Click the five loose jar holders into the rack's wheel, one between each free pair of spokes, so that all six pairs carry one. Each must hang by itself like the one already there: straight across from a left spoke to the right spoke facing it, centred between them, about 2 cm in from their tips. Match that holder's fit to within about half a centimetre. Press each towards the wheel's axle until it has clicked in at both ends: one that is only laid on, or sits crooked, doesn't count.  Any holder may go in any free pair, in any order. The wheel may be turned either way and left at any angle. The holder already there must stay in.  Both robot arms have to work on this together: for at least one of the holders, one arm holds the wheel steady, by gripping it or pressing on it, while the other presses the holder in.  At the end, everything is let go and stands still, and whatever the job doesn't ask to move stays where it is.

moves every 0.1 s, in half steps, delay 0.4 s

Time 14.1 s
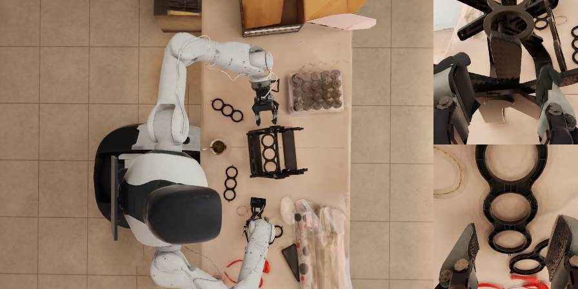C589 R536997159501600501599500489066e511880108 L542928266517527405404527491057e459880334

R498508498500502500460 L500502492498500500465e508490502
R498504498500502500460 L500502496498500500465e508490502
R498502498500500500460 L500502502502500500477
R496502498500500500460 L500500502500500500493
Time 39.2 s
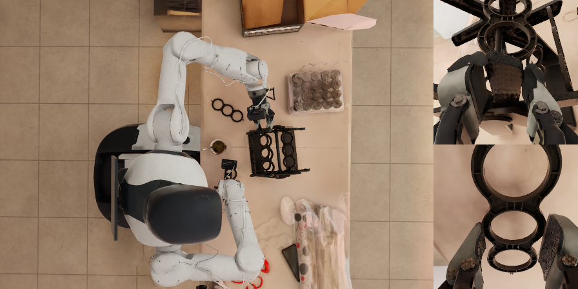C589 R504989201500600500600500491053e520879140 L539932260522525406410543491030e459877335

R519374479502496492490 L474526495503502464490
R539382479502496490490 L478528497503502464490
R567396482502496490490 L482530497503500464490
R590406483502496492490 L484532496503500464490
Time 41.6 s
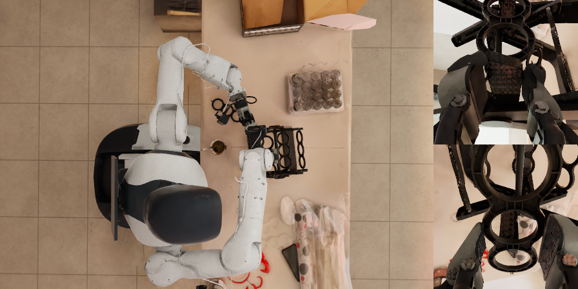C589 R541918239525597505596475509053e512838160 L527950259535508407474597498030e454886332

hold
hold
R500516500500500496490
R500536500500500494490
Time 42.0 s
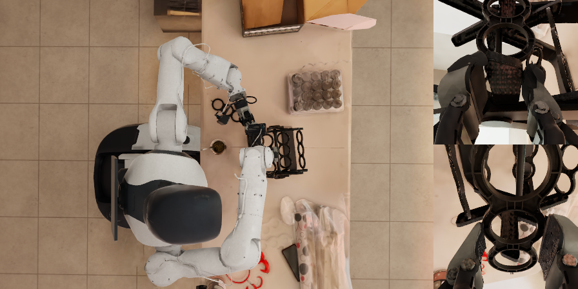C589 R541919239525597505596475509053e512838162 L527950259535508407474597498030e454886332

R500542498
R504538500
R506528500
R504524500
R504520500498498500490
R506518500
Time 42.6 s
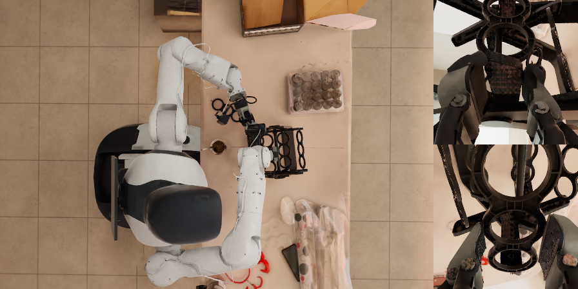C589 R542925239528596505596472509053e512840163 L527950259535508407474597498030e454886332

R504514500e508520498
R502512498e508518496
R498508498502504502490
R498506498502508502490
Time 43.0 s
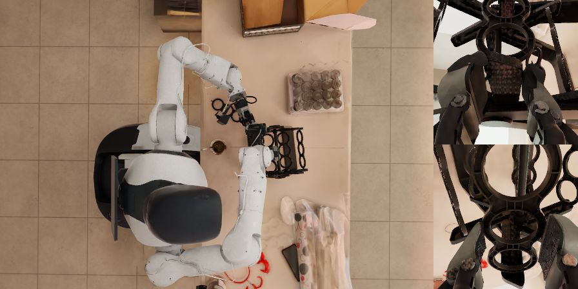C589 R543929240528596505595472510053e513842164 L527950259536508407474597498030e454886332

R498506498500504502490
R498506498500500500490
R498504498
R496500496
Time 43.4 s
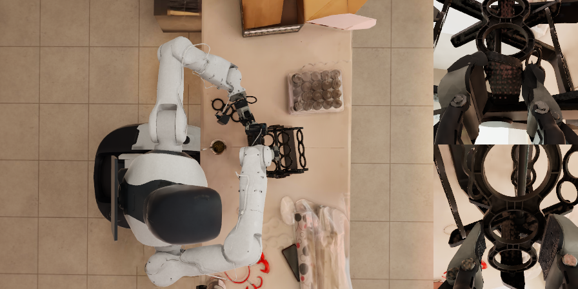C589 R544929240528596505595471508053e514844164 L528950259536508407474597498030e454886332

R496500496
hold
hold
hold
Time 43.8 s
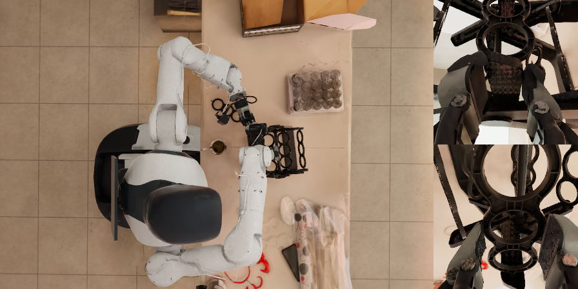C589 R543929240529596505595471509053e514844164 L527950259536508407474597498030e454886332

R500500500500500502514
R500500500500500502505
hold
hold
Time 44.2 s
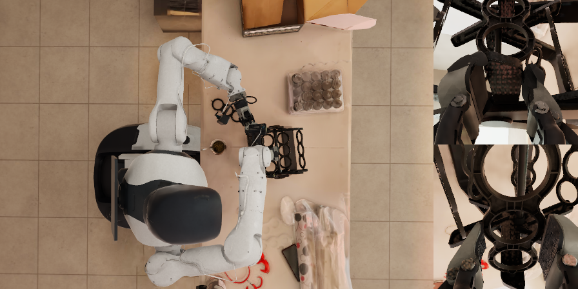C589 R543929240528596505595471509053e514844164 L527950259535508407474597498030e454886332

hold
hold
hold
R492474498 L502500500500500500538
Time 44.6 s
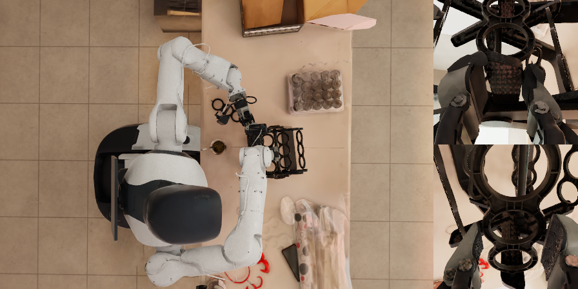C589 R543929239528596505596472508058e514844164 L527950259535508407474597498030e454886332

R486448496 L502500500500500500538
R486436488510496500500 L500502500500500502527
R487438478520494499500 L500504500500500502508
R495454462530492501500 L493502526502496506500
R497468454538488503500 L486500552502492510500
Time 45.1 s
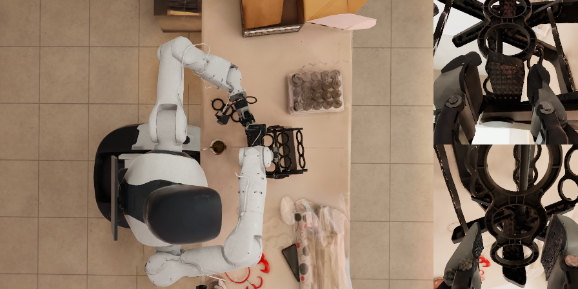C589 R542926239527596504596473508058e514842161 L527950259535507407475597498049e454886333

R500484442544486505500 L482502575507484520500
R502494440548486505500 L484502583509476530500
R504510436548486507500e479578341 L485500587511468540500
R504518438548486509500e466592355 L485500585511464546500
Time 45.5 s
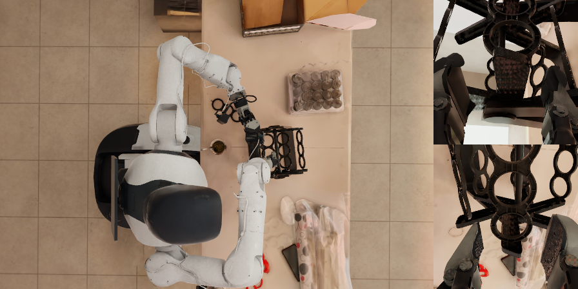C589 R540915233525593526596472509058e513839141 L526948264538507408472596497067e453881334

R504526444548488511500 L482500583511462548500
R508530446548488509500 L485500585511462548500
R508540448548488509500 L482500581512462550500
R513546452548488511500 L484500579513460548500
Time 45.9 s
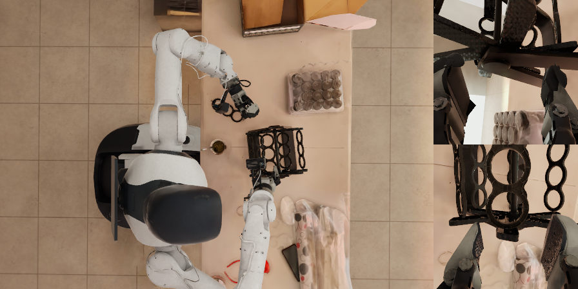C589 R541914222517578561595471511058e510850111 L526946281555524420451587492067e453862336

R513548466544490511500 L480512559513462548500
R513548478542492509500e486580492 L475522543511462548500e523432469
R508544494534490507500e498570508 L468540513509460546500e523456477
R508538504528492507500 L462556491509462548500
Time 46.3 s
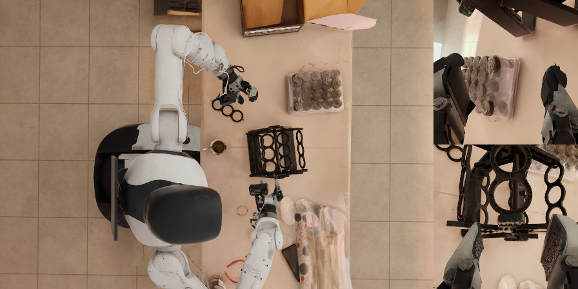C589 R543919212505550586595471511058e501867094 L525945298564549441429567479067e456841333

R502518508516496504500 L457564471507462548500
R500510504 L461568467509462546500
L459570459507462544500
L459568459507462544500
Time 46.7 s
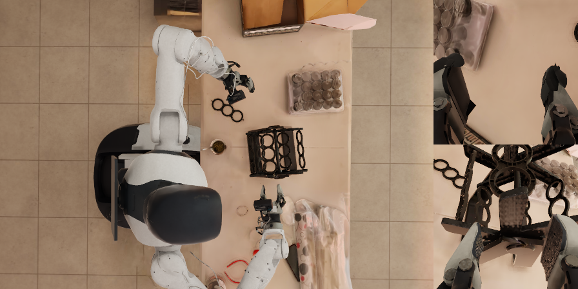C589 R546927210497525597595472510058e499879093 L520953303557574465419543459067e459832329

L459568459505462544500
L465568459505462544500
L469570463505464540500
L475568465505466536500
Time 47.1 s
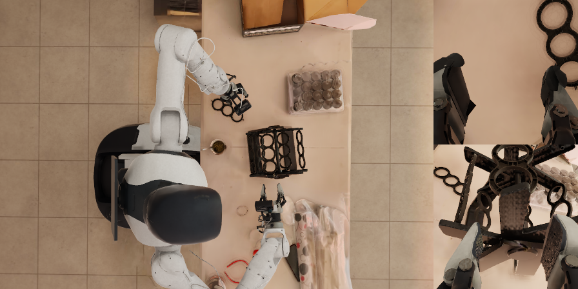C589 R546928210497524597596473510058e500881094 L513966299540590485424524440067e459839331

L481570473503472528500
L493568476501480518500
L494560492500490510500
L496552496
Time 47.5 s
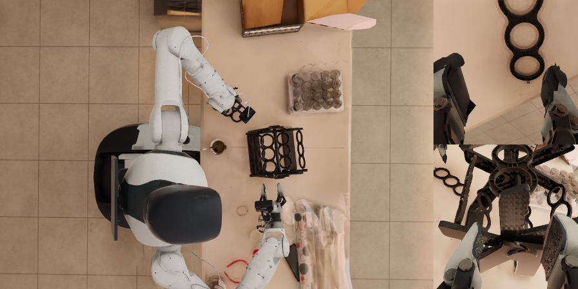C589 R546928211497524597596473510058e500881094 L503982292508600500441505420067e452869335

L494530502
L494512500
L498502502
L496502502
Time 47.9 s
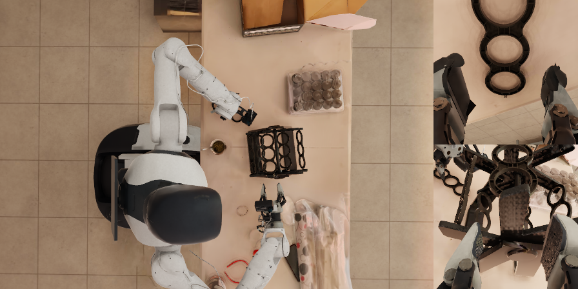C589 R546928211497524597596473510058e500881094 L503994289501600500448501414067e448889331

L494504502
L494504502
L494504502
L494504502
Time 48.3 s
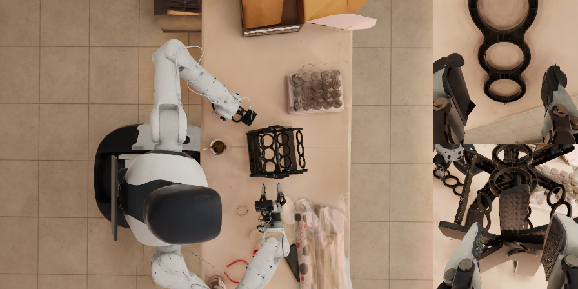C589 R546928211497524597596473510058e500881094 L503995289501600500448500414067e448891330

L494502502
L496502502
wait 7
R498504516 L498516504
R497510534 L496530508
R495510538 L496534504
R497510532 L498530502
R501506522 L500520500
R498504514 L502512500
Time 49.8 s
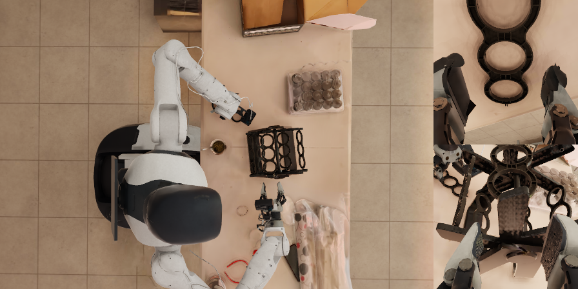C589 R545929214497524597596472510058e501882096 L502998290500600500448500415067e448893330

R500502504500502500464 L504504498500500500460
R500502500500502500464 L502502498500500500460
R500502500500500500478 L502500498500500500460
R500500498500500500490 L502500498500500500460
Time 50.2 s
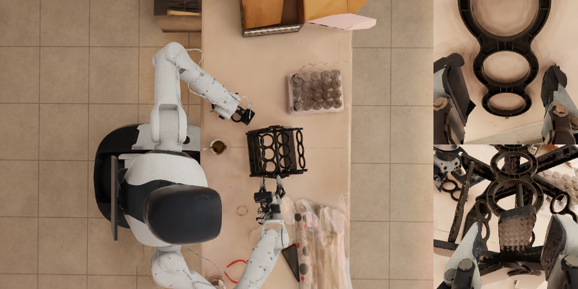C589 R545930219497524597596472510058e503883099 L501999291500600500448500415067e448895329

R502500498500502500492 L502500498500500500460
R502500498500502500493
R502500498500500500493
R502500498500500500493
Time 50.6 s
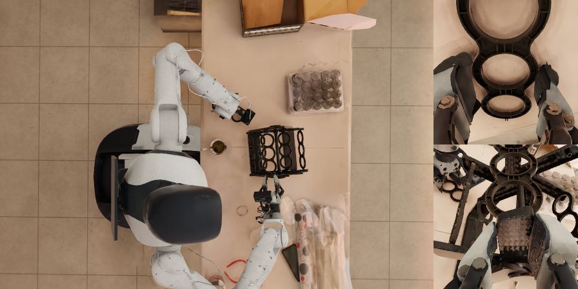C589 R545930219497523597596472509030e504884099 L501999290499600501448500415054e448896328

hold
hold
hold
hold
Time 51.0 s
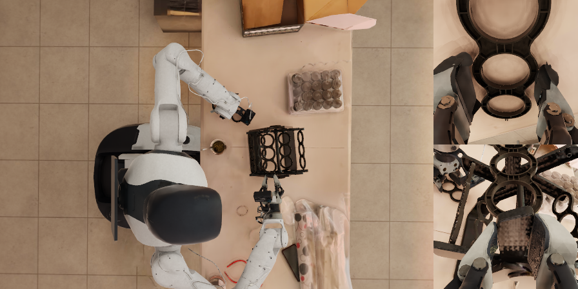C589 R545930219497523597596472509030e503884099 L501999290499600501448500415054e448895329

R494504498500500492490 L502468502
R488508498501500482490 L504438504
R476512497503500472490 L521406517502508496490
R470516497505500466490 L529392523502514494490
R468520497505500464490 L543384535504518494490
R468520497505500464490 L549382541506522494490e523390519
R470522497505500464490 L559380548506524492490
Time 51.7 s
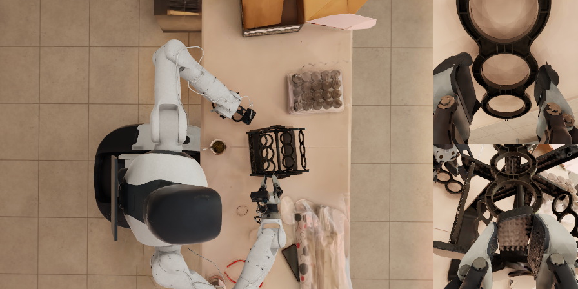C589 R543932219501523597591459509030e502885098 L502992291499600500447500415054e449886332

R472524499505500464490 L559382548506524492490
R474526501505500464490 L559384544508524492490
R476526501505498464490e484530498 L561382536508526492490
R478528501505498464490e484532500 L560382514506526492490
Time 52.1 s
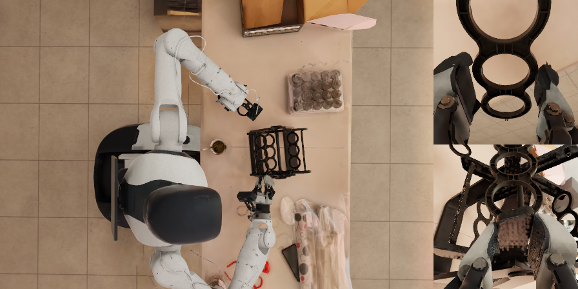C589 R538937218508519598576435507030e498888095 L512968299503600502435503424054e453864335

R482530501505500464490 L564382498506522490490
R486530500505500464490 L565384474504522490490
R488530502505500464490 L567386458504524492490
R492526502505500472490 L558402440504526492490
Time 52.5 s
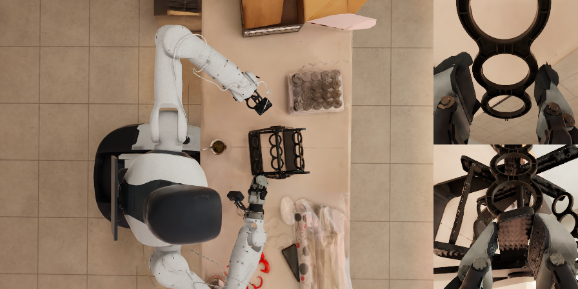C589 R533943218511514598554416505030e496893095 L522945305507600505422509438054e457843333

R494520504503500478490 L550416428506526492490
R496510504502500488490 L531444407506526494490
R496502502 L521466391506526494490
L506488376506526496490
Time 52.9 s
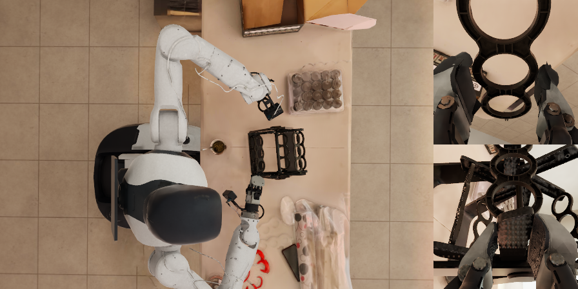C589 R532950217515507599531405503030e495897096 L535922297514599505414515452054e461835330

L500498368506526496490
L496504364504526496490e574462428
L498504364504526496490e574470424
L498512380504524496490
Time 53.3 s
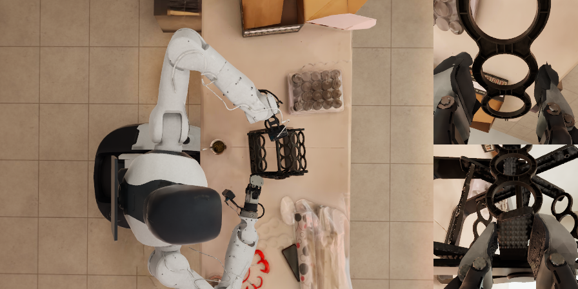C589 R531951217515506599526403502030e495899098 L540913276520598506408521467054e472823319

L503520398504520496490
L504528434502512498490
L505530460502508500490
L501520482
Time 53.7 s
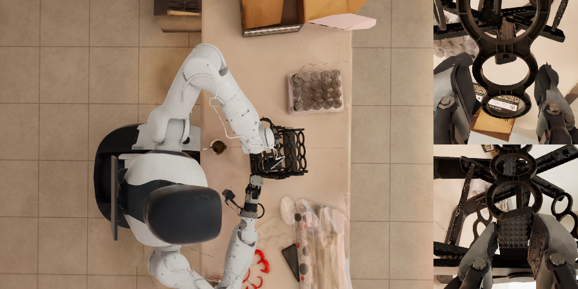C589 R531951217515506599526403502030e495899098 L540914250525597505404525484054e485816305

L500506492
hold
hold
L502518498498504496490
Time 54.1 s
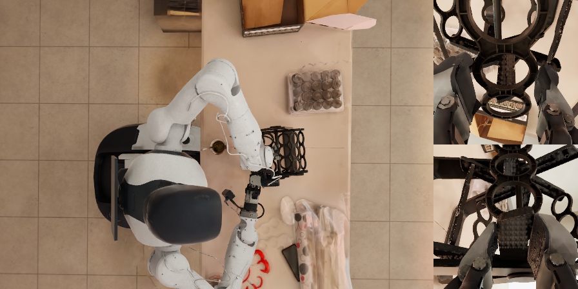C589 R531951218515506599526403502030e495899098 L541919241526597505404526491054e493814296

L506538498498506494490
L500546502
L502540502
L504530500
L504524502
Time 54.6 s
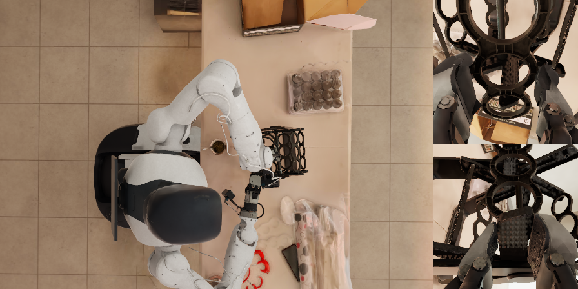C589 R531951218515506599526403502030e495899098 L543922240529596503405529493054e495816295

L506518502500498500490
L506516502500494500490
L504514502
L502510502
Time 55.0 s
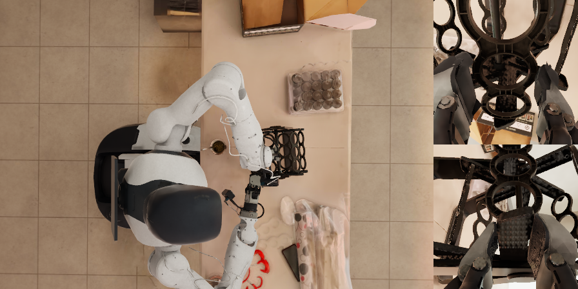C589 R531951218515506599526403502030e495899098 L543928240528596503404528493054e498818294

L502510502500502500490
L500510502502506500490
L498510502
L496510504500498502490
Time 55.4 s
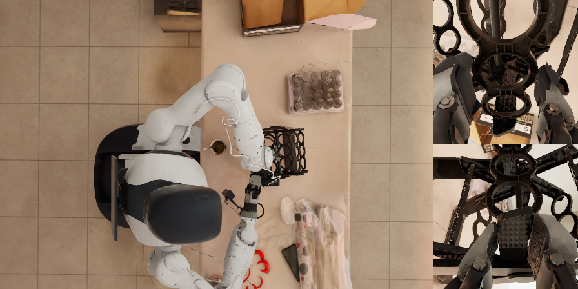C589 R531951217515506599526403502030e495899098 L544930240528596504404528492054e499819293

L494506504
L494502504
L494502504
L494502504
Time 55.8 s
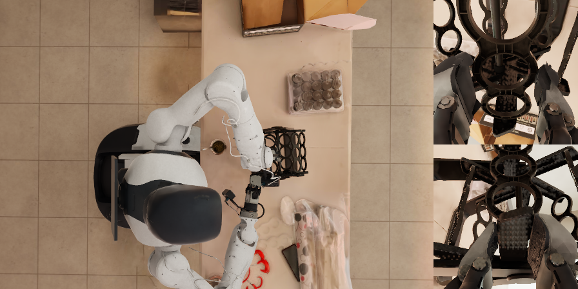C589 R531951217516506599526403502030e495899098 L545929239529596503405530494054e499819293

L496504504
L498504502
L498504502
L498504502
L498504502
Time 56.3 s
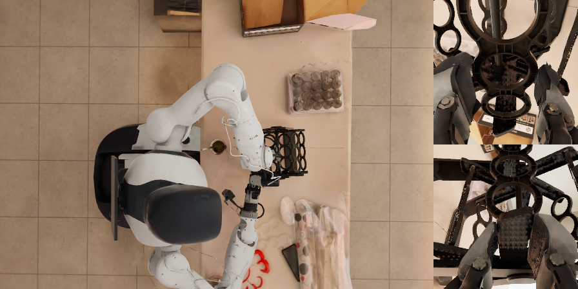C589 R531951218515506599526403502030e495899098 L544929240529596503404529494054e499819293

L498504502
L498502502
L498502502
L498504502
L498504502
L498502502
L498502502500498502514
L498504502500498502514
L498504502500500500512
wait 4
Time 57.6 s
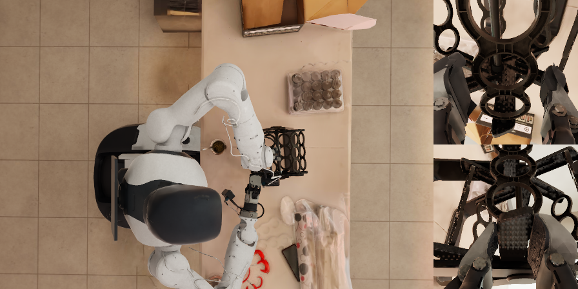C589 R531951218515506599526403502030e495899098 L544930240528596504404528493066e499819293

R502500500500500500528 L494478500
R502500500500500500528 L488458498
R504500500500502500519 L486442494
R504500498 L482434495
R501500476 L486438496
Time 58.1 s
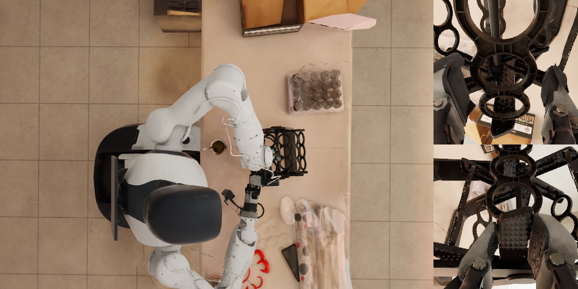C589 R531951218514506599526403502037e495899098 L543929240528596504404528493067e498818294

R499500456 L488444496
R498504436 L492468496
R494502430 L498488496
R496502434
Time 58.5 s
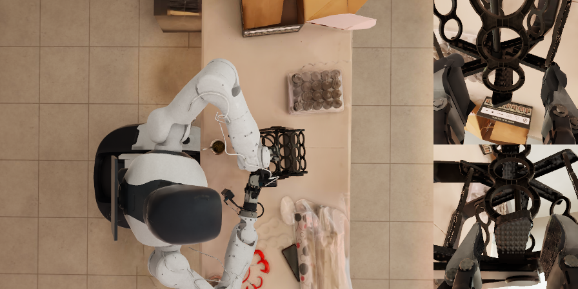C589 R530950217514505599526403501056e494898096 L540917240528596504404528493067e492814297

R498500442
R501502466
R504504486
R504502496
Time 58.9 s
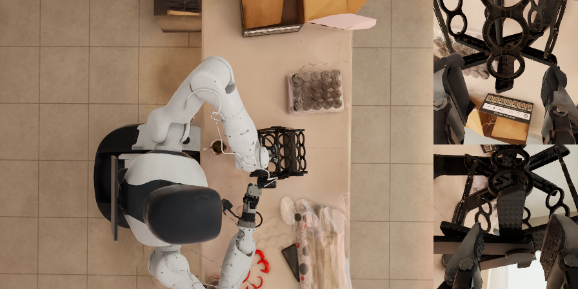C589 R528949206514505599526403501056e490895091 L539913239529596503404529493067e489812298

R504504496
R504504494
R504504494
R504504494
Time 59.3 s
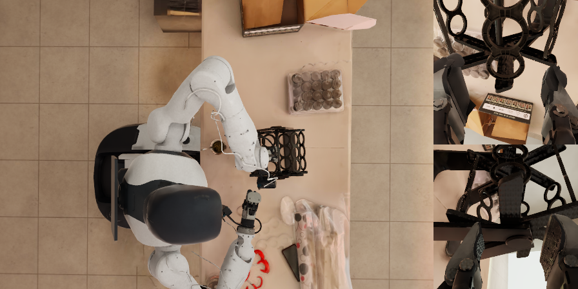C589 R528949201515505599526403501056e487893088 L539913239528596503404529493067e489812298

R504504496
R504504496
R504504496
R504504496
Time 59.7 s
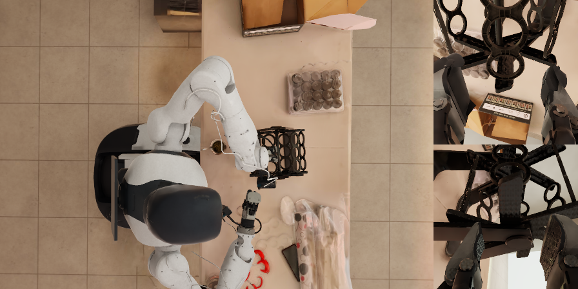C589 R528949201515505599526403501056e487893088 L539913239528596503404529493067e489812298

R504504496
R504502498
R502502498
hold
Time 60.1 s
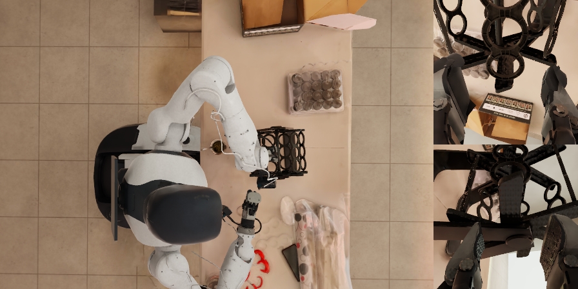C589 R528949201515505599526403501056e487893088 L539913239528596503404529493067e489812298

hold
hold
hold
hold
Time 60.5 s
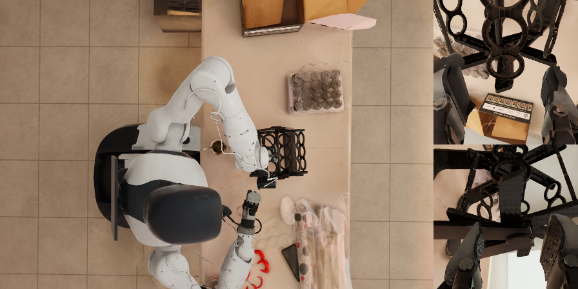C589 R528949201515505599526403501056e487893088 L539913239528596503404529493067e489812298

hold
hold
hold
hold
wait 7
done
